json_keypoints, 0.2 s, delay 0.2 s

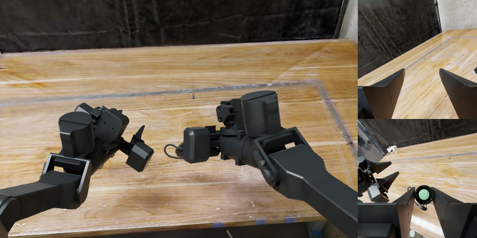R 377 -94 215, 74 47 -48, 33 -88 -34, 23. L 459 65 185, 84 -50 -21, -54 -78 -30, 59. Camera -122 0 768, 70 -6 -71, -8 -100 0
{"right": {"points": [288.2, -150.5, 273.3, 369.8, -75.7, 222.4, 384.0, -113.2, 207.9]}, "left": {"points": [358.3, 124.9, 210.9, 437.6, 33.9, 173.5, 480.5, 95.7, 197.1]}}

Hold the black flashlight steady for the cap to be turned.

{"right": {"points": [288.2, -150.5, 273.5, 373.5, -85.6, 218.6, 380.2, -103.2, 211.9]}, "left": {"points": [339.3, 89.6, 172.0, 407.7, -13.3, 145.2, 455.4, 40.1, 179.8]}}
